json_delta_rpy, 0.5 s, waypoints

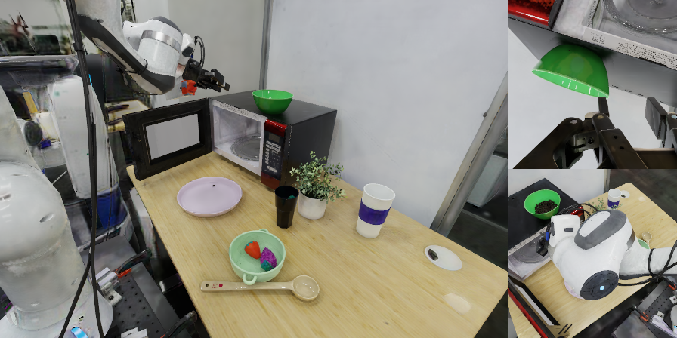R 611 285 393, 86 -8 -50, -8 95 -29, 40. Camera 58 -475 598, 59 63 -50, 74 -68 1

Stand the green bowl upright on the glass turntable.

{"arm": {"position": {"x": 138.3, "y": 8.2, "z": 1.7}, "rotation": {"roll": -0.5, "pitch": 0.4, "yaw": 2.3}}}
